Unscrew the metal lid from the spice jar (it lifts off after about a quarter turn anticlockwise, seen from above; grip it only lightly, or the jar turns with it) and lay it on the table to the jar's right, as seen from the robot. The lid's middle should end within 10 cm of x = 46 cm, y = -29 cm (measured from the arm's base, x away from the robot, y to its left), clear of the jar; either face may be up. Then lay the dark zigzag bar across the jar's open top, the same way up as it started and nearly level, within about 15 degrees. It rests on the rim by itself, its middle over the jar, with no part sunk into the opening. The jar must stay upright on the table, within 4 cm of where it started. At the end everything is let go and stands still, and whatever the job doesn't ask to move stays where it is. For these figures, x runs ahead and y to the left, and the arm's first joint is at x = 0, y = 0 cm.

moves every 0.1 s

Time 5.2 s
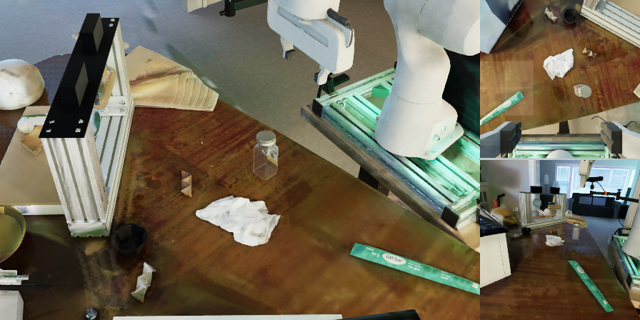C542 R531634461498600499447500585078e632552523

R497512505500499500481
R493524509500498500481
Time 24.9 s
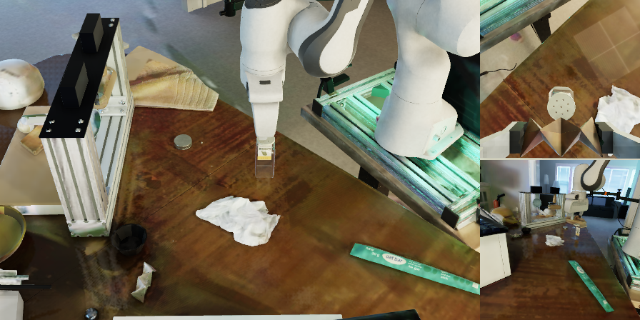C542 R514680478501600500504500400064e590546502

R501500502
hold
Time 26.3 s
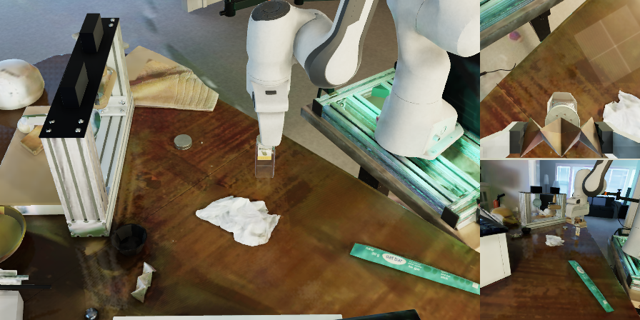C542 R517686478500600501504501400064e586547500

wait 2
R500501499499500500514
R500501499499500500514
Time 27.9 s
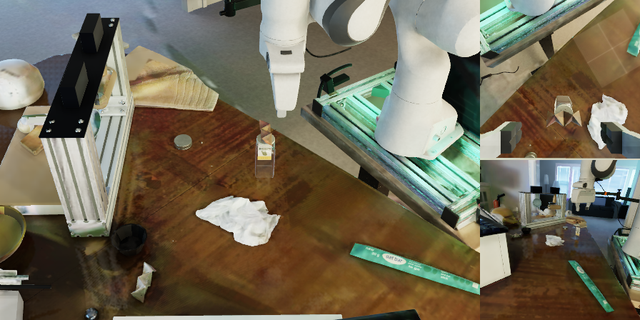C542 R523666480500600500504500400078e613546512

R500503500
hold
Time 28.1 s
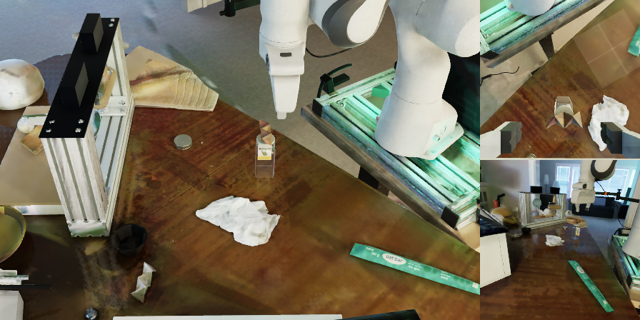C542 R523666480500600500504500400078e612545512

hold
hold
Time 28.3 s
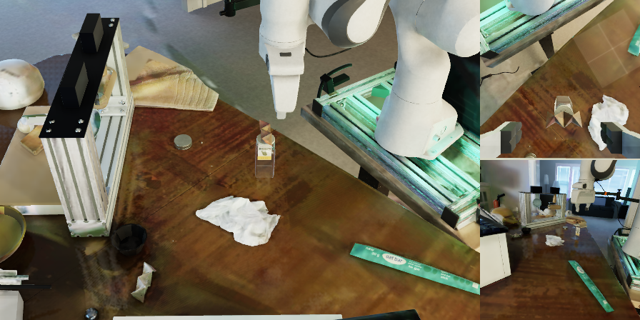C542 R523666480500600500504500400078e612545512

hold
hold
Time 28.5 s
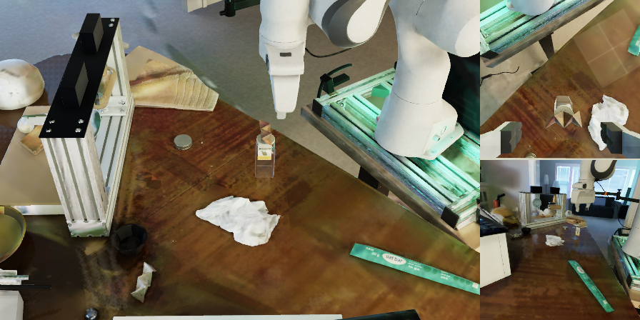C542 R523666480500600500504500400078e612545512

hold
hold
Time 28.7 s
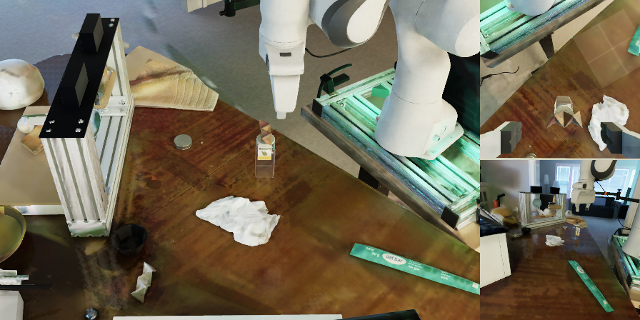C542 R523666480500600500504500400078e612545512

hold
hold
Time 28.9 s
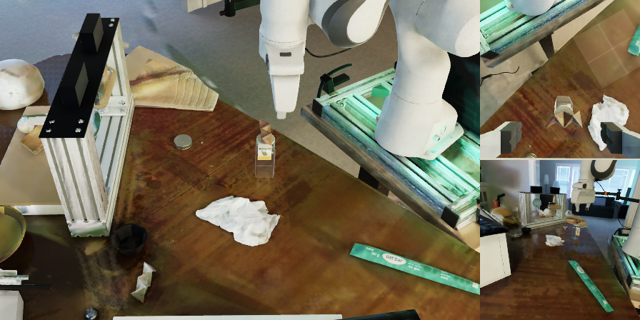C542 R523666480500600500504500400078e612545512

hold
hold
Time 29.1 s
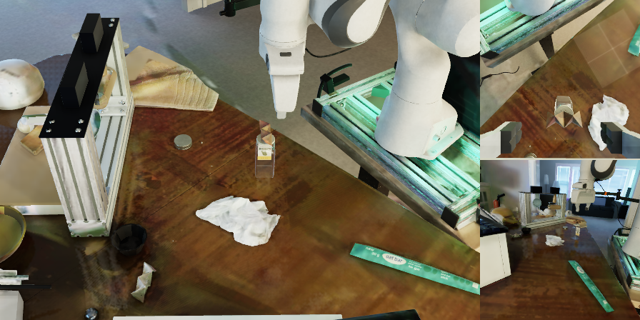C542 R523666480500600500504500400078e612545512

hold
hold
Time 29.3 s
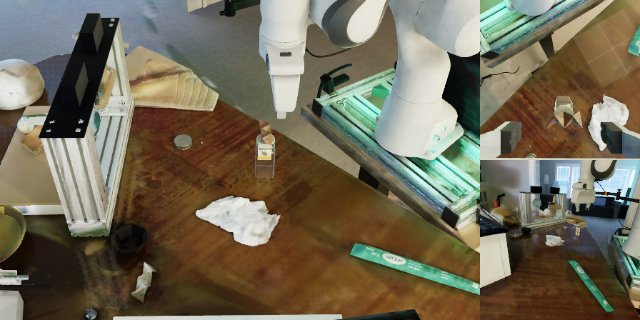C542 R523666480500600500504500400078e612545512

done
